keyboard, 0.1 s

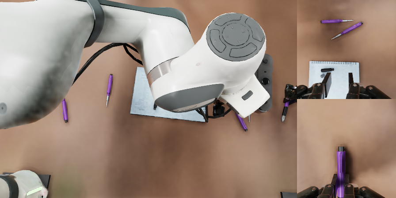R 576 732 252, 0 100 0, 91 0 -42, 14. L 209 528 194, 28 95 11, -12 15 -98, 32. Camera 748, 0 94 33, 100 0 0

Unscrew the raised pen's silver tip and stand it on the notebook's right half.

R> r6 s1 x14
